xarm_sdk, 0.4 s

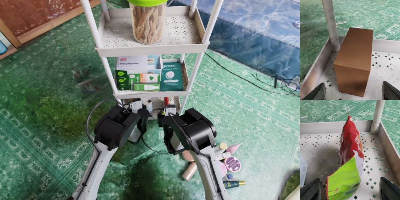R 464 -83 111, 93 3 -38, 3 -100 0, 65. L 505 96 107, 92 23 -33, 25 -97 0, 62. Camera 54 -1 900, 52 1 -85, 2 -100 -1
right.set_servo_cartesian([464.1, -83.3, 110.9, -179.7, -67.8, 1.5])
right.set_gripper_position(562)
left.set_servo_cartesian([505.0, 96.3, 107.0, -179.8, -71.0, 14.1])
left.set_gripper_position(535)

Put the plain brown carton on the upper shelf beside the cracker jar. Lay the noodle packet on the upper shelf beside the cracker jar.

right.set_servo_cartesian([495.5, -83.1, 99.0, -182.2, -67.9, 4.3])
right.set_gripper_position(565)
left.set_servo_cartesian([534.8, 109.2, 83.7, -175.9, -68.9, 9.4])
left.set_gripper_position(546)
